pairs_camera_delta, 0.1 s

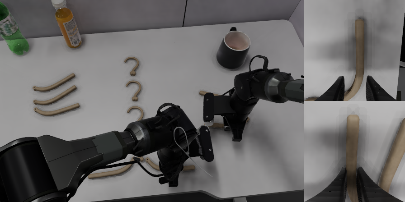R 218 69 761, 0 49 87, 10 -87 49, 11. L 44 157 676, -1 49 87, 5 87 -49, 25. Camera 714, 0 -49 -87

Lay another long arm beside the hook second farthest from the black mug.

R: position x=+0 y=-1 z=-3 grip=-11 | L: position x=-56 y=-35 z=-4 rotation rx=-1.8 ry=-0.7 rz=-0.8 grip=+1
